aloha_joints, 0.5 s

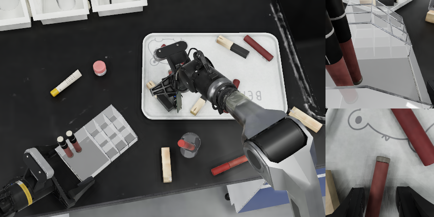R joints 22 131 -94 -2 36 10, 489 -112 20, 40 10 -91, 26 -97 1, 29. L joints 10 118 -28 73 -63 -9, 312 167 27, 47 -78 -41, -85 -52 1, 93. Camera 0 8 968, 41 -7 -91, -17 -99 0
[0.175, 2.067, -0.497, 1.266, -1.095, -0.154, 0.95, 0.380, 2.287, -1.636, -0.040, 0.632, 0.174, 0.30]

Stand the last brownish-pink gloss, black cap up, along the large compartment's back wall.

[0.175, 2.067, -0.497, 1.266, -1.095, -0.154, 0.84, 0.361, 2.145, -1.361, -0.019, 0.505, 0.106, 0.24]
